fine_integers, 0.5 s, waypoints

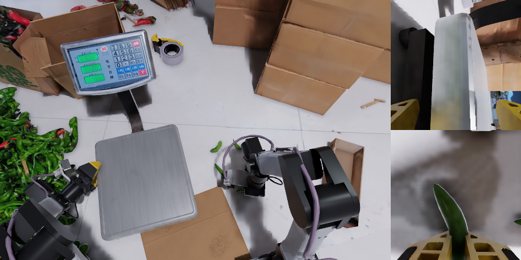R 242 -205 20, -7 1 -100, 90 -42 -7, 8. L 448 295 82, 62 -75 -23, -2 -31 95, 68. Camera 97 23 896, 44 -11 -89, -28 -96 -2
24164,-20489,1952,-26103,-16635,903,850,44758,29502,8170,17953,4394,6460,6795

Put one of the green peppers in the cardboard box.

25568,-20641,7740,-26398,-16838,216,572,44736,29484,8165,17958,4381,6467,6779
